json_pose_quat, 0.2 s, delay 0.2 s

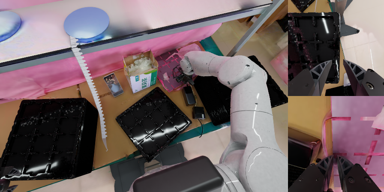R 492 -385 29, 4 -13 -99, 97 26 0, 7. L 172 506 303, -2 -1 -100, -96 26 1, 41. Camera 121 32 872, 38 -12 -92, -29 -96 0
{"right": {"position": [0.492, -0.385, 0.029], "rotation": [0.056, 0.606, 0.792, -0.042], "gripper": 0.007}, "left": {"position": [0.172, 0.506, 0.303], "rotation": [0.011, 0.607, -0.795, 0.000], "gripper": 0.041}}

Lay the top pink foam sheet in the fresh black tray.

{"right": {"position": [0.490, -0.385, 0.035], "rotation": [0.055, 0.606, 0.792, -0.042], "gripper": 0.000}, "left": {"rotation": [0.010, 0.607, -0.795, 0.000], "gripper": 0.042}}
